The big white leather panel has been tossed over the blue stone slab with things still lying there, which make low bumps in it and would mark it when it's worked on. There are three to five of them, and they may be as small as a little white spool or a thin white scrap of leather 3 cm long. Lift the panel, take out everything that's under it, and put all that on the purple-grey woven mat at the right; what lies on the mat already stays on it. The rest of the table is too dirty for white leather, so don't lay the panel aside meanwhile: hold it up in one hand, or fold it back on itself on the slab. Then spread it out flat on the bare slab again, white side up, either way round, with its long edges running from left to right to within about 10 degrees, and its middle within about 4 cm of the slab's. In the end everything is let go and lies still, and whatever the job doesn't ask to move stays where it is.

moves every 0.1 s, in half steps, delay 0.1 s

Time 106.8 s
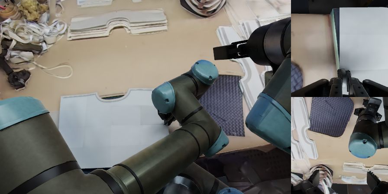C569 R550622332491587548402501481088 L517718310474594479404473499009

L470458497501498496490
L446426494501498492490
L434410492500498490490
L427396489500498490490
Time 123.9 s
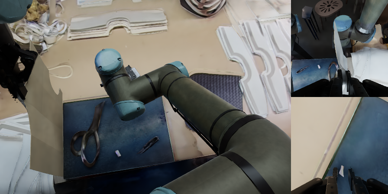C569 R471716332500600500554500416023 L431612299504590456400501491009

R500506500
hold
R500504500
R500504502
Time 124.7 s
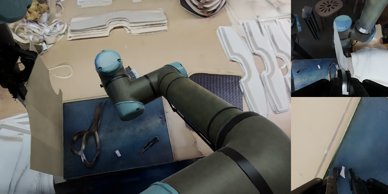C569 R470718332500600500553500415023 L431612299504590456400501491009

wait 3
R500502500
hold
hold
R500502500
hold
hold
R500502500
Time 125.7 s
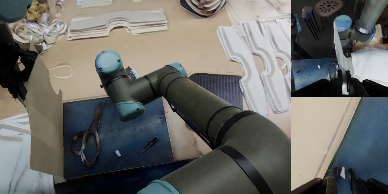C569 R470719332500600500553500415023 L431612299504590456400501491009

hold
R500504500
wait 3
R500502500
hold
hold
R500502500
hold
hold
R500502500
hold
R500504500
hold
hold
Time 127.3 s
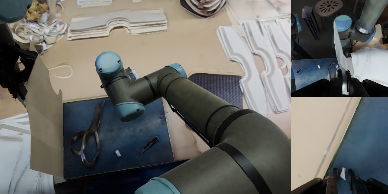C569 R470720332500600500553500415023 L431612299504590456400501491009

hold
R500502500
hold
R500500500
hold
R500498500
R500496500
R500494500
R500494500
R500494502
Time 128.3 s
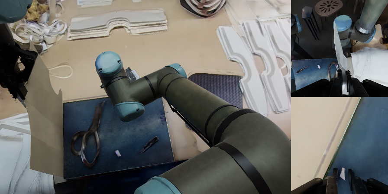C569 R471720332500600500553500415023 L431612299504590456400501491009

R500494502
R500494502
R500494502
R500498500
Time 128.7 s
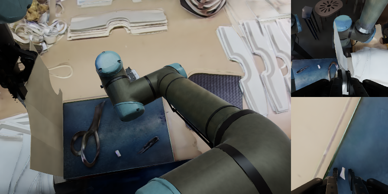C569 R470719332500600500553500415023 L431612299504590456400501491009

R500502500
hold
hold
hold
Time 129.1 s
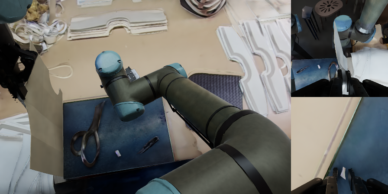C569 R470719332500600500553500415023 L431612299504590456400501491009

hold
hold
hold
hold
hold
R500502500
hold
R500502500
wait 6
R500500500500500500478
R500500500500500500478
R500500500500500500479
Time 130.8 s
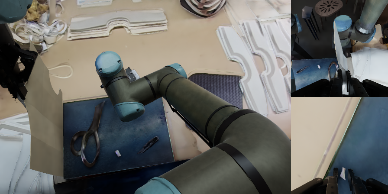C569 R470720332500600500553500415015 L431612299504590456400501491009

R500500500500500500491
R500500500500500500491
R500500500500500500491
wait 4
R500480500
R500460500
R500462502
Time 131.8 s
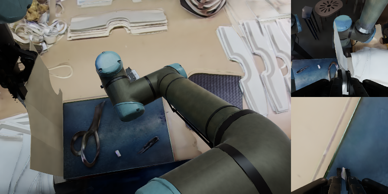C569 R471720332500600500553500415009 L431612299504590456400501491009

R500482502
hold
hold
R516498513500502500491
R559500541500510500491
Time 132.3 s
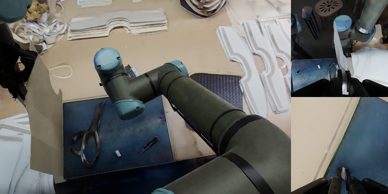C569 R471715332500600500553500415009 L431612299504590456400501491009

R622502577500518500491
R683506599500528500491
R727506603502532500491
R752508587502536500491
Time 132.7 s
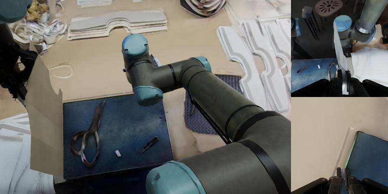C569 R494716346500600499542499409009 L431612299504590456400501491009

R755506561502534500491
R734506535500532500491
R689504512500524500491
R622502502500516500491
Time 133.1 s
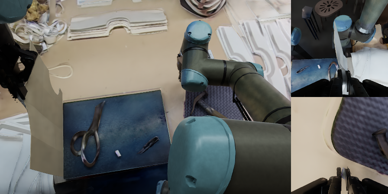C569 R538718356500600500522500402009 L431612299504590456400501491009

R553500498500506500491
R512498500
hold
hold
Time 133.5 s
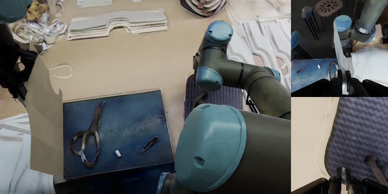C569 R549718356500600500517500402009 L431612299504590456400501491009

hold
R500508502
R500520502
R500528502
R500528498
R500524498
R500522498
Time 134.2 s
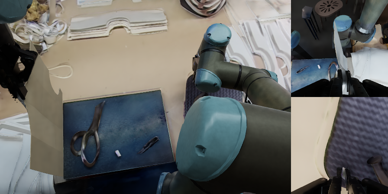C569 R549722356500600500517500402009 L431612299504590456400501491009

R500514498
R500508498
R500504500500500500519
R500504500500500500519
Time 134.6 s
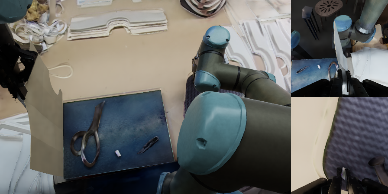C569 R549724356500600500518500402009 L431612299504590456400501491009

R500502500500500500519
R500500498500500500508
hold
hold
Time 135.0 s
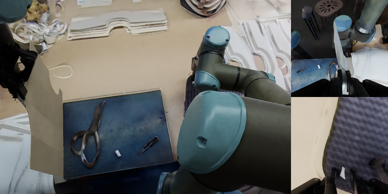C569 R549724356500600500518500402028 L431612299504590456400501491009

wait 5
R500470500
R500440500
R500446502
R500478502
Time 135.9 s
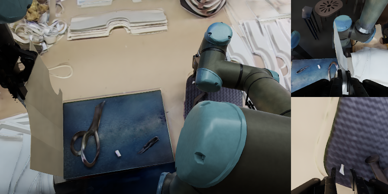C569 R549718356500600500518500402028 L431612299504590456400501491009

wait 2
R488502500500498500500
R455500500500486500500
R407498499500472500500
R357494492498454500500
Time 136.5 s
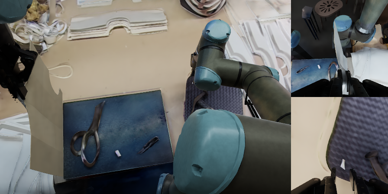C569 R545716356500600500522500402028 L431612299504590456400501491009

R319494479498444500500
R291492462500434500500
R275492438500428500500
R268492413500422500500
